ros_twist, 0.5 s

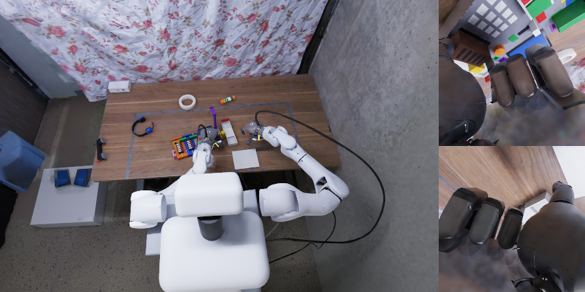R 495 -206 94, 4 1 -100, -97 -23 -4, 58, tips -52 -121 239, -52 -191 243, -20 -140 138, -1 -142 133, 16 -149 128. L 515 -30 52, 10 -9 -99, 95 29 7, 48, tips -89 134 214, -90 197 219, -43 152 124, -25 150 119, -8 162 112. Camera -192 -21 1305, 47 -1 -88, -6 -100 -1

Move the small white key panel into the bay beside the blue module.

right_twist: {linear: {x: 0.000, y: 0.000, z: 0.000}, angular: {x: 0.00, y: 0.00, z: 0.00}}
right_gripper: {position: 0.061}
right_thumb: {thumb_x: 0.000, thumb_y: 0.000, thumb_z: 0.000}
right_index: {index_x: 0.000, index_y: 0.000, index_z: 0.000}
right_middle: {middle_x: 0.000, middle_y: 0.000, middle_z: 0.000}
right_ring: {ring_x: 0.000, ring_y: 0.000, ring_z: 0.000}
right_little: {little_x: 0.000, little_y: 0.000, little_z: 0.000}
left_twist: {linear: {x: 0.004, y: -0.002, z: -0.009}, angular: {x: 0.16, y: 0.19, z: 0.00}}
left_gripper: {position: 0.000}
left_thumb: {thumb_x: 0.000, thumb_y: 0.000, thumb_z: 0.000}
left_index: {index_x: 0.000, index_y: 0.000, index_z: 0.000}
left_middle: {middle_x: 0.000, middle_y: 0.000, middle_z: 0.000}
left_ring: {ring_x: 0.000, ring_y: 0.000, ring_z: 0.000}
left_little: {little_x: 0.000, little_y: 0.000, little_z: 0.000}
